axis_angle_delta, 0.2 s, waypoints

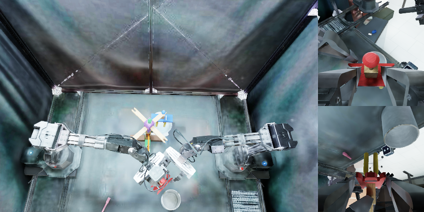R -117 -89 231, -47 47 -75, -71 -71 0, 43. L -138 -59 257, -50 -54 -67, -71 70 -3, 31. Camera -253 -18 1228, 43 -3 -90, 1 -100 3

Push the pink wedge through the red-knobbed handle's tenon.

right rotation: 0.70 0.03 -0.71 0.1; gripper: 0.0
left position: 0.6 0.7 0.6; rotation: -0.74 0.03 0.67 0.1; gripper: 3.1
